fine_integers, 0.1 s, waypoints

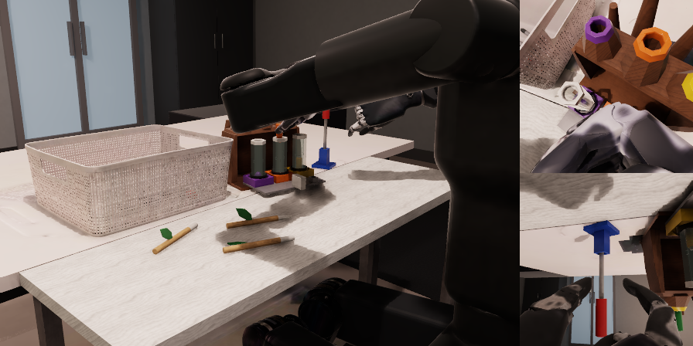R 440 -242 112, 77 -15 -62, 19 98 0, 29, tips 7 94 170, 8 145 179, -12 101 122, -23 102 122, -37 101 124. L 532 -76 127, 49 28 -82, 39 -92 -8, 11, tips 29 114 161, 30 152 165, 30 111 106, 50 114 101, 65 118 97. Camera -250 746 357, 69 -67 -28, -70 -72 0
44007,-24175,11158,2139,22253,-990,2887,676,9368,17045,799,14488,17945,-1225,10136,12205,-2310,10191,12153,-3697,10141,12359,53210,-7599,12669,-27815,-5312,-8324,1143,2880,11368,16148,3049,15166,16539,3011,11124,10635,4955,11391,10104,6528,11764,9680

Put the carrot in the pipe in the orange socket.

43950,-24190,11170,2142,22168,-1104,3506,681,9497,17004,809,14327,17922,-1225,10136,12205,-2310,10191,12153,-3697,10141,12359,53197,-7659,12630,-27866,-5258,-8431,0,2879,11352,16154,3048,15154,16535,3011,11124,10634,4955,11391,10104,6528,11764,9679
